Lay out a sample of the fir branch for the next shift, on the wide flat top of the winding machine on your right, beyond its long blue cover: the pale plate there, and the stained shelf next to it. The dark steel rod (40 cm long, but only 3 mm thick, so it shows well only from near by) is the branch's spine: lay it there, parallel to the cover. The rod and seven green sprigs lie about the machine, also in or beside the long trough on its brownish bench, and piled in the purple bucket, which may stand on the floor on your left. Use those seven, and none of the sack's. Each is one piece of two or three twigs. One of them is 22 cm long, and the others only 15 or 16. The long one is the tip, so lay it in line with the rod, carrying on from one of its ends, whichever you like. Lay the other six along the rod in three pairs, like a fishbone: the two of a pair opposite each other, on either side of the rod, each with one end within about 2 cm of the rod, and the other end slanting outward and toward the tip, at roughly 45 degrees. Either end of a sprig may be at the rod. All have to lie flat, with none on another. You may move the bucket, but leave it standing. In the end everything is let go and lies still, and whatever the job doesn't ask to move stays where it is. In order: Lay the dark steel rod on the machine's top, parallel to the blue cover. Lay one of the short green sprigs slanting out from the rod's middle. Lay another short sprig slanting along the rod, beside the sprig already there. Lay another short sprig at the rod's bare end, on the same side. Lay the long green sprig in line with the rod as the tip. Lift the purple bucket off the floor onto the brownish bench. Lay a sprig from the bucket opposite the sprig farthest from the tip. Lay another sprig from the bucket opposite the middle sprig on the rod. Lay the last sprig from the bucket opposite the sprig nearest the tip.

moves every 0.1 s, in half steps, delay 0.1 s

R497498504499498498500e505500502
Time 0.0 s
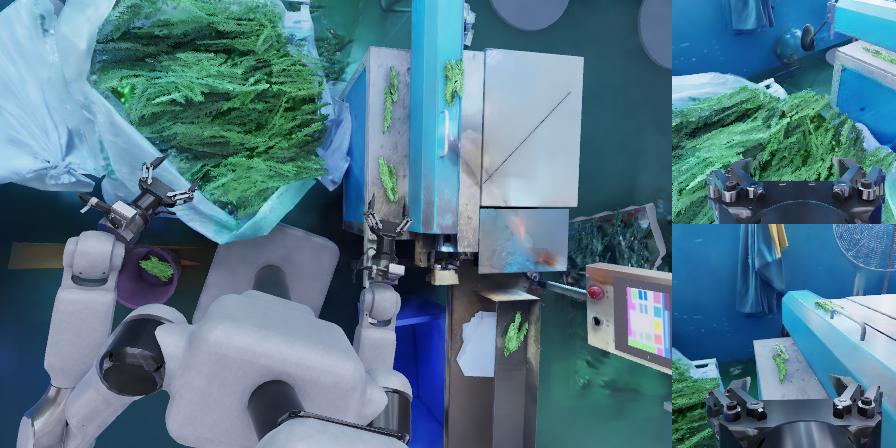C601 R583740262516528594599500483088e557713102 L449740278544560567582503443088e401691138

R491494509500490496500e522500505
R480488519501480488500e546500508
R477484525500474482500e569498513
R469482528498466477500e588494521
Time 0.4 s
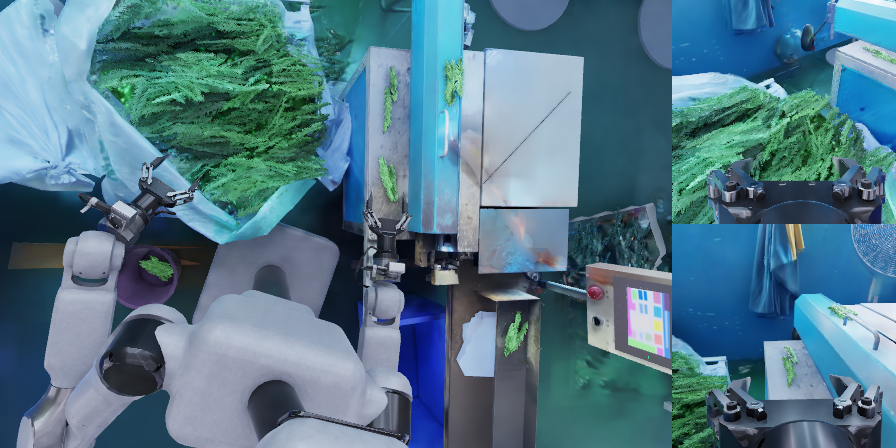C601 R580739265509528596600494493088e564712103 L449740278544560567582503443088e401691138

R467484527495460471500e604488527
R469486524492456466500e620478535
R476492519490452462500e628464542
R485498510486452458500e631448549
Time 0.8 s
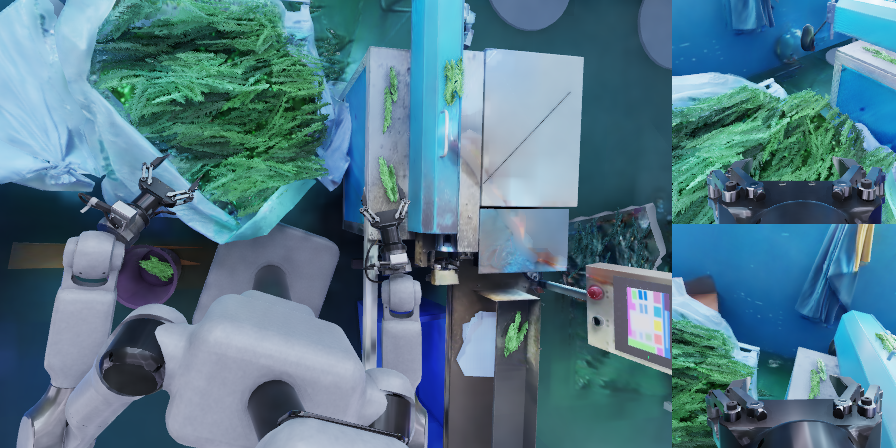C601 R573736270486533593594474524088e586708109 L449740278544560567582503443088e401691138

R504504500483454452500e630432552
R522504494480454450500e626414556
R547506486475458445500e618398558
R573500480474464442500e603382556
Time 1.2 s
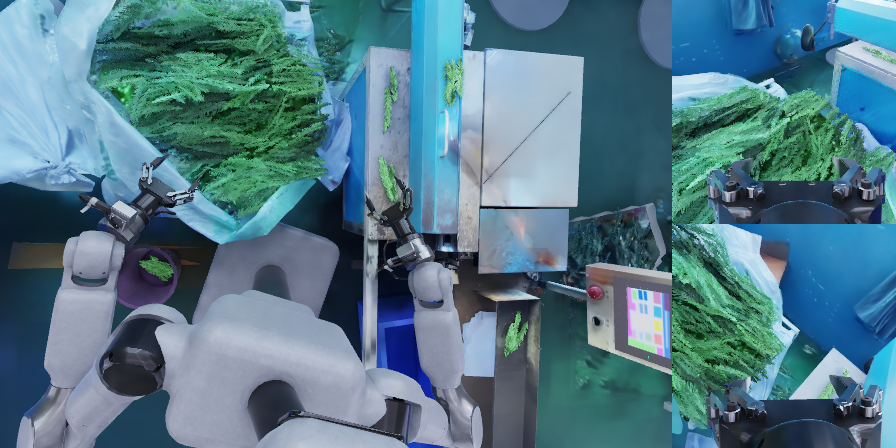C601 R574737268470553579566451558088e612693119 L449740278544560567582503443088e401691138

R594490474473470440500e588368553
R615478471473476440500e570358548
R629462468471482441500e552354542
R640444467472488443500e533356535
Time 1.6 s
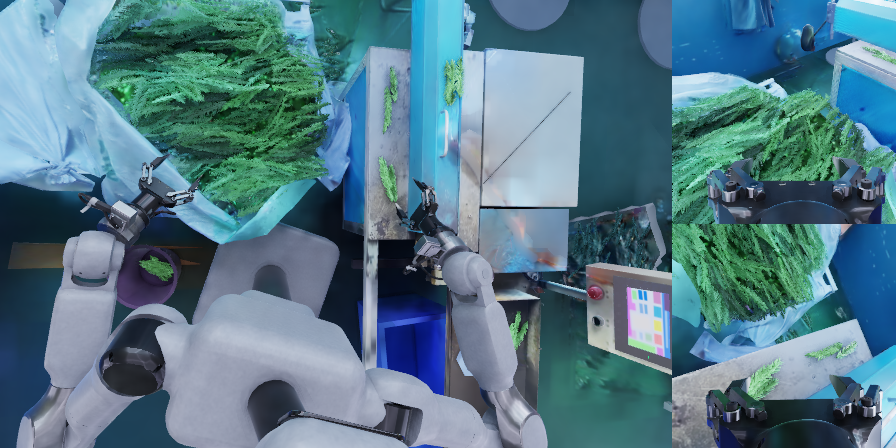C601 R594735262484579559528446579088e629666129 L449740278544560567582503443088e401691138

R640426467475494443500e515360526
R634414464476500447500e501364520
R622408463479504452500e489370514
R608408465482506458500e480388510
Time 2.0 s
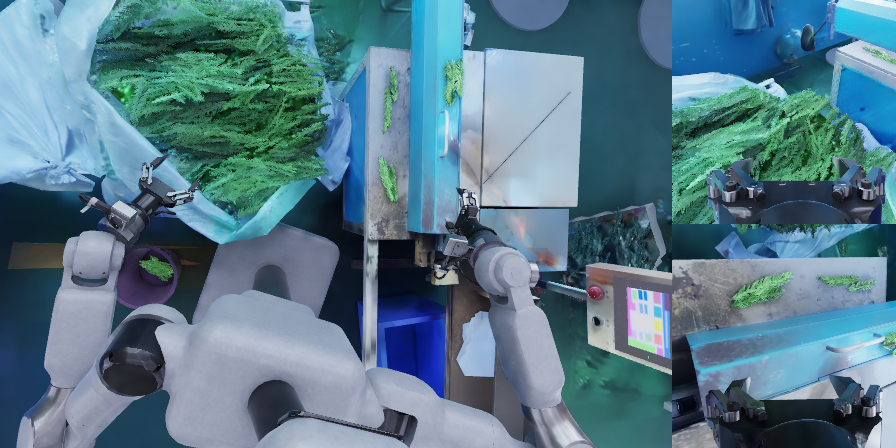C601 R622720254516589542505456590088e632638135 L449740278544560567582503443088e401691138

R591412467485508465500e478410504
R571422472490508471500e478430500
R549440478494506478500e482450500
R528468484494504487500e489470501
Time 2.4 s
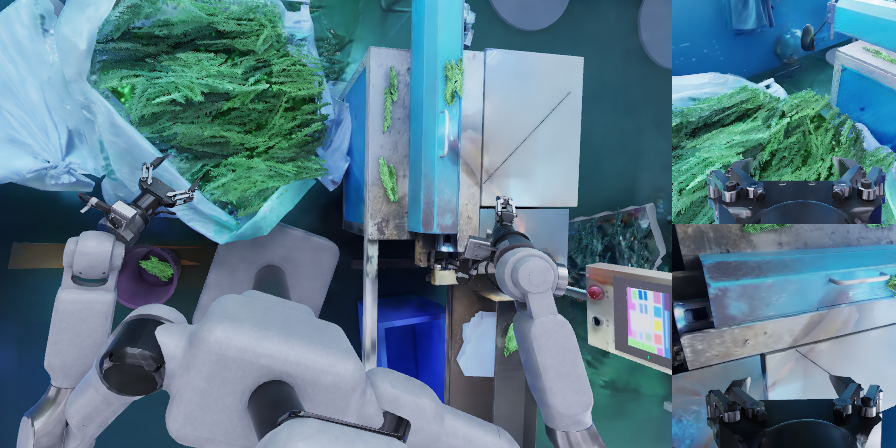C601 R639703247538586532500465594088e628620136 L449740278544560567582503443088e401691138

R511488495e496488502
hold
hold
hold
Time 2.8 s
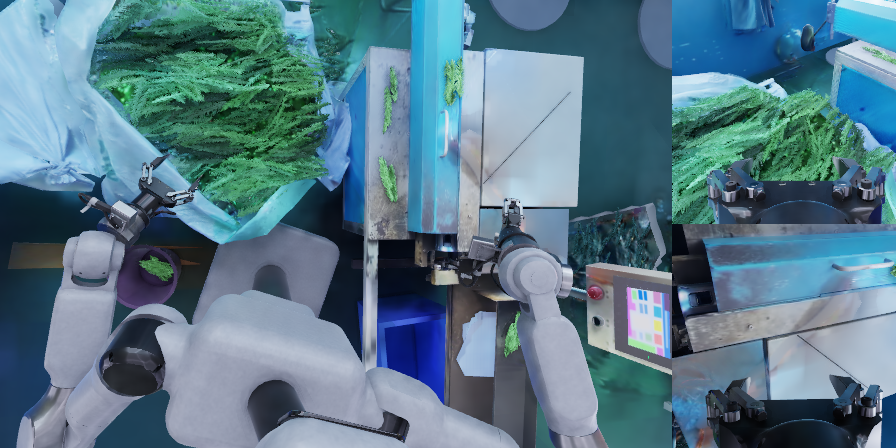C601 R641701246542586530500467594088e627617136 L449740278544560567582503443088e401691138

hold
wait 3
R515508517500496500460
R530516534497492499460
R552530557492482497460
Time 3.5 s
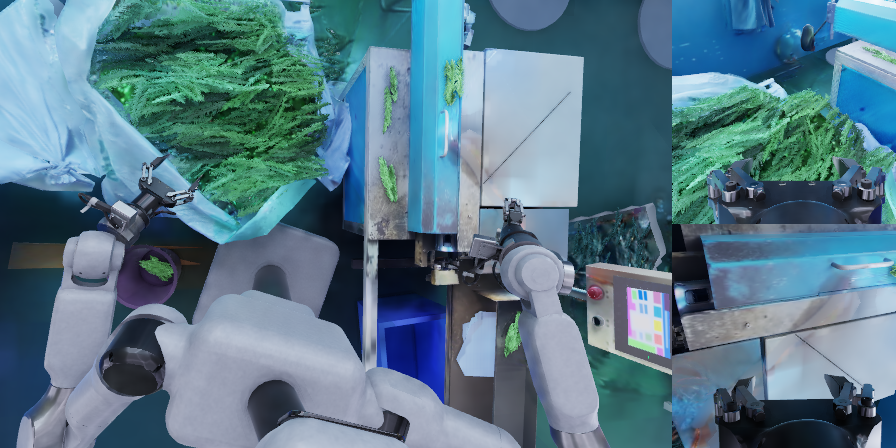C601 R644702249541586531497467595058e627616141 L449740278544560567582503443088e401691138

R566536575487474495464
R577542580484468495476
R581542583483462493487
R584542581483462488500
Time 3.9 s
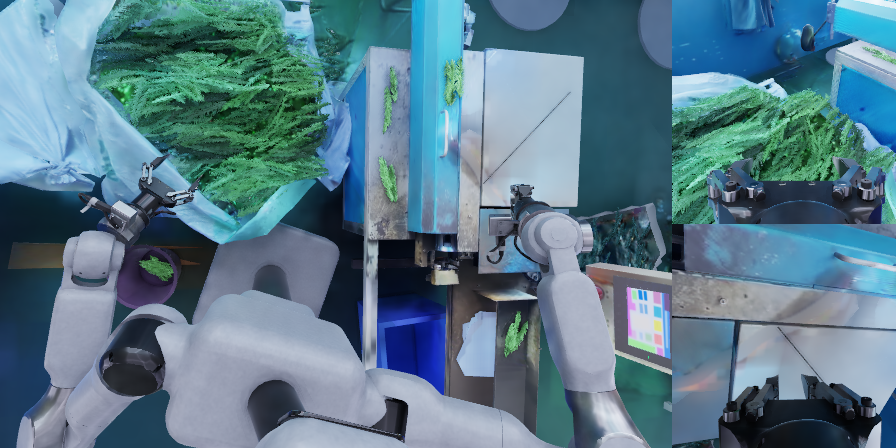C601 R655709264537587532475477594023e628611156 L449740278544560567582503443088e401691138

R583540584484460486500
R581542583485460487500
R584542581487462486500
R583540579488468486500
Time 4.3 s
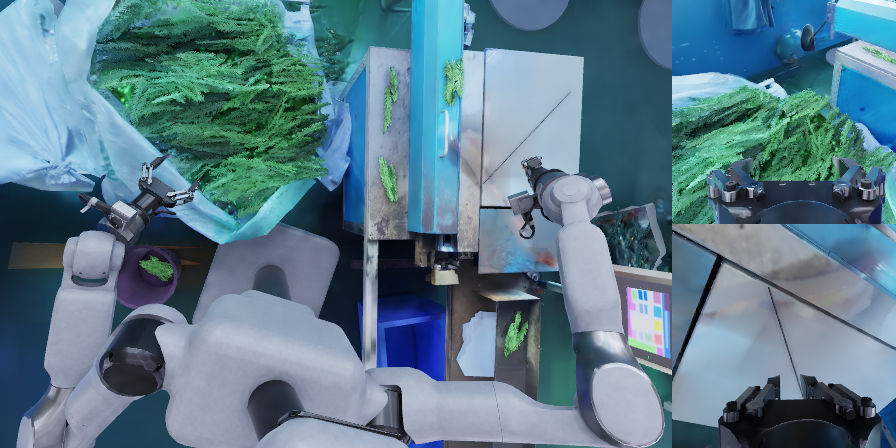C601 R671718282535587533445491583022e626611178 L449740278544560567582503443088e401691138

R580538577489472487500
R563528560494482492500
R552518542497492495500
R528508522
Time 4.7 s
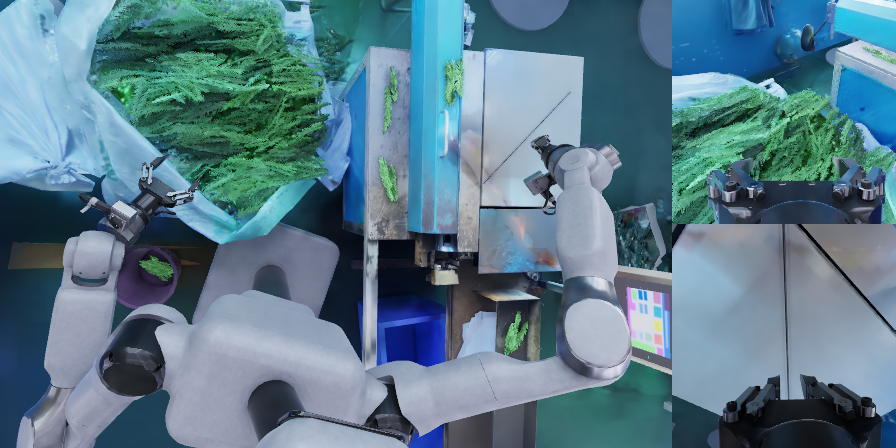C601 R684725296535587534431500572022e623618196 L449740278544560567582503443088e401691138

R510502506
hold
hold
hold
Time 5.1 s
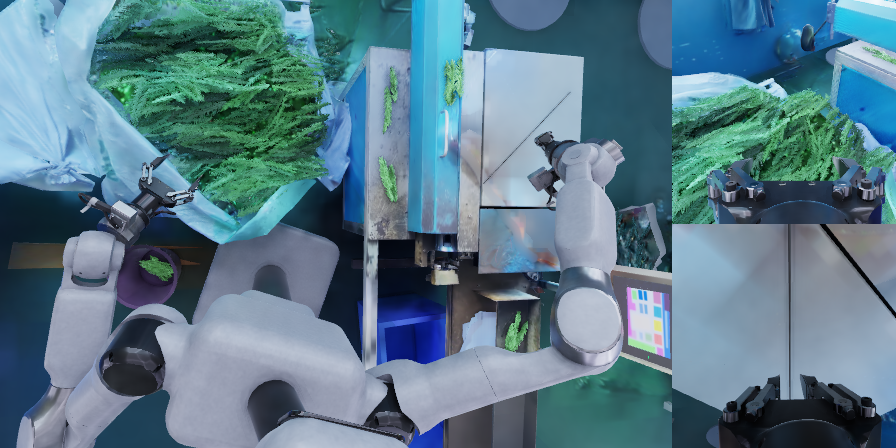C601 R686725298536587534430501571022e623621200 L449740278544560567582503443088e401691138

R504526507
R512550514
R515570513500498500500
R514572511
R509556505
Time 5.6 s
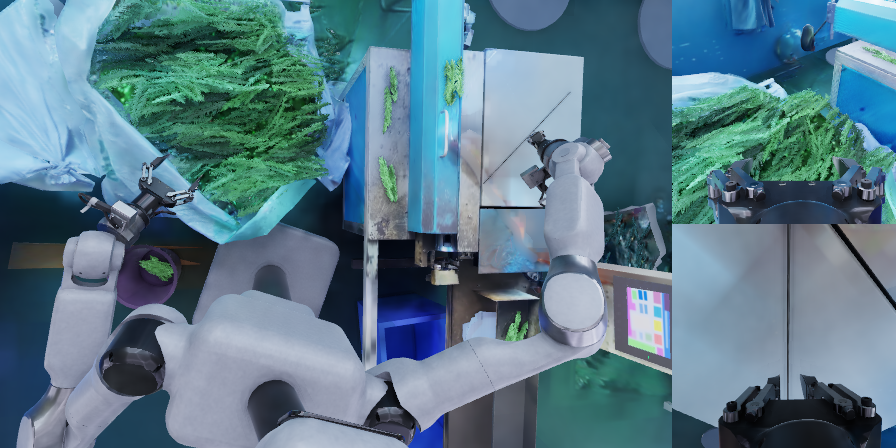C601 R688736300535587535429500571022e622627204 L449740278544560567582503443088e401691138

R504536503
R504518503
R501514502
R500508500
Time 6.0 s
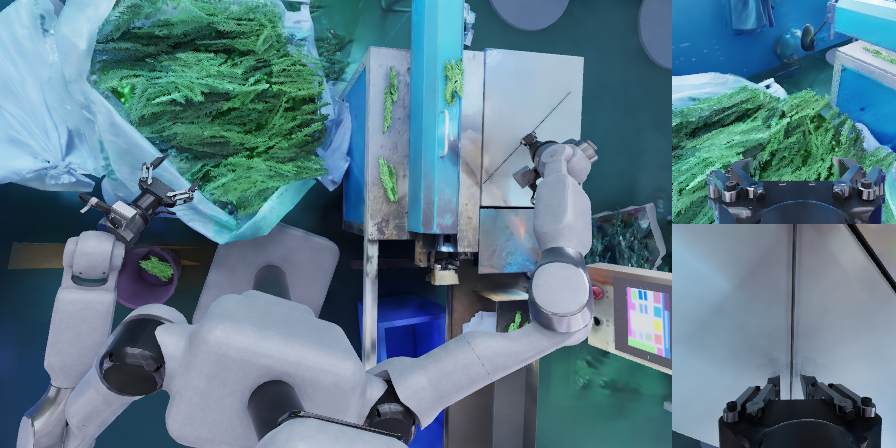C601 R689742301536586535429500571021e622632207 L449740278544560567582503443088e401691138

R497508499
R496508497
R496508497
R496508495
R496508495
R496506495
R496506495
R496506497
R496506497
R496506495
R496506495
R496506497
R496506495498500501490
R496504495498500501490
